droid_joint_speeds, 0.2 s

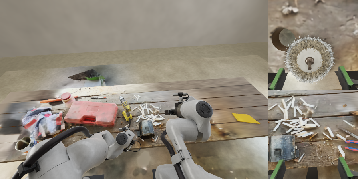R joints -4 -64 -7 -161 -3 126 -4, 345 -364 389, 48 0 -88, -2 -100 -1, 85. L joints 66 -10 -122 -159 1 171 -57, 267 -12 45, 19 -1 -98, 3 -100 2, 86. Camera -40 -69 1083, 67 -5 -74, -8 -100 -1

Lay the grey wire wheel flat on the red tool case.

[0.00, 0.00, 0.00, 0.00, 0.00, 0.00, 0.00, 0.01, 0.13, -0.03, -0.14, -0.01, -0.01, 0.09, -0.01, 0.00]
